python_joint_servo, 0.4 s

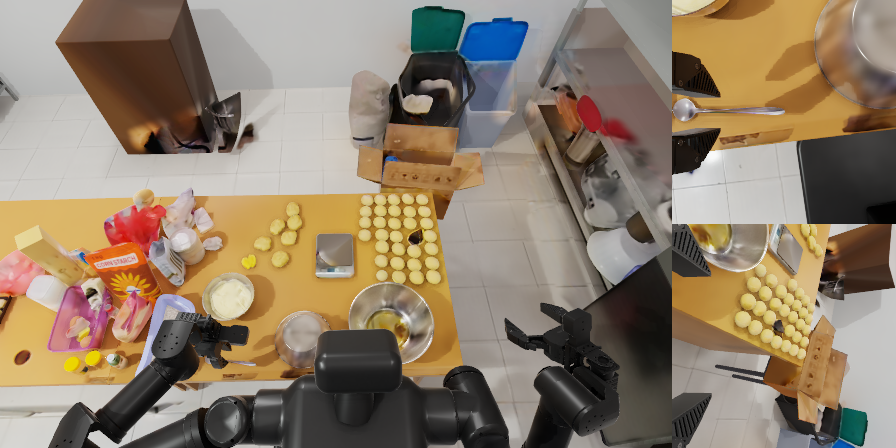R joints 25 -20 -76 -153 1 74 95, 267 -458 287, 77 28 -57, 35 -94 0, 108. L joints 75 67 58 -145 -15 29 -80, 221 376 94, 1 -1 -100, -99 12 -1, 32. Camera -104 22 1290, 55 1 -83, -2 -100 -2
right.servo_j([0.437, -0.343, -1.322, -2.677, 0.023, 1.284, 1.658])
right.gripper.move(0.108)
left.servo_j([1.315, 1.170, 1.015, -2.539, -0.269, 0.507, -1.398])
left.gripper.move(0.032)

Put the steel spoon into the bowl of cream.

left.servo_j([1.327, 1.186, 0.988, -2.540, -0.282, 0.523, -1.377])
